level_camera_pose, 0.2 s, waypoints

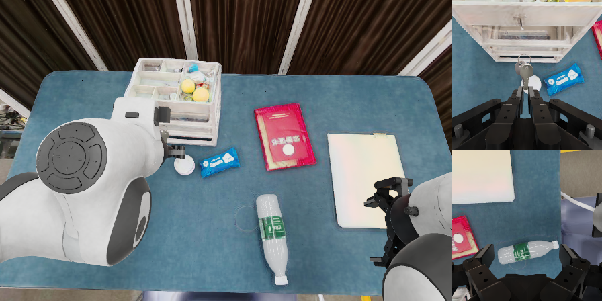R 258 454 31, 0 100 -3, -11 -3 -99, 85. L -141 529 212, 3 92 39, 100 0 -6, 7. Camera 750, 0 93 37, 100 0 0
R564613258500600497489497401085 L465632303503592539600500494007

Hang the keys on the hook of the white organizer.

L464632306503591542600500493000
